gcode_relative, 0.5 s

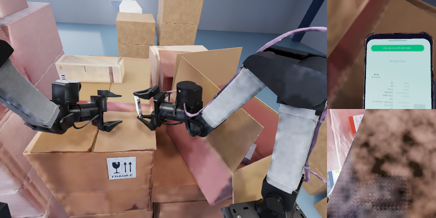R 348 12 144, 51 84 -19, -18 -11 -98, 89. L 382 85 105, 48 -82 -32, 54 -2 84, 89. Camera -117 33 520, 75 -18 -64, -16 -98 8

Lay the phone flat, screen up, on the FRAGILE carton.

T1 G91 G1 X0.2 Y0.5 Z0.3 A0.2 B0.0 C-0.2 S48.3
T2 G91 G1 X0.6 Y-0.2 Z0.3 A-0.2 B0.0 C-0.2 S89.6
